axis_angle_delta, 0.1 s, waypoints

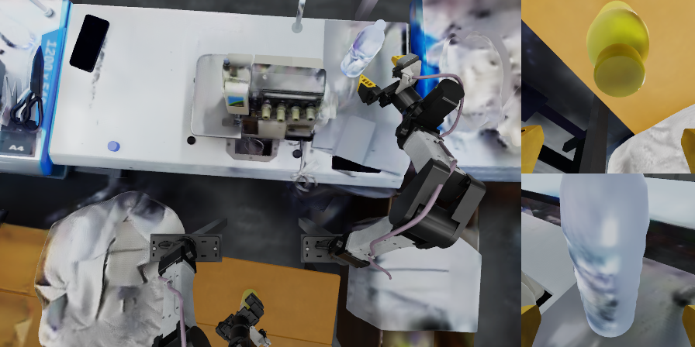R 483 -309 424, 83 49 -26, 51 -86 -2, 94. L -216 69 213, 9 7 -99, -70 72 -1, 93. Camera 161 -9 1166, 7 1 -100, 0 -100 -1

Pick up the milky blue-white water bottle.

right position: 0.0 -0.1 0.0; rotation: -0.43 0.68 -0.60 0.8; gripper: 9.4
left position: 0.3 -1.8 5.7; rotation: -0.25 0.74 0.62 6.8; gripper: 9.4
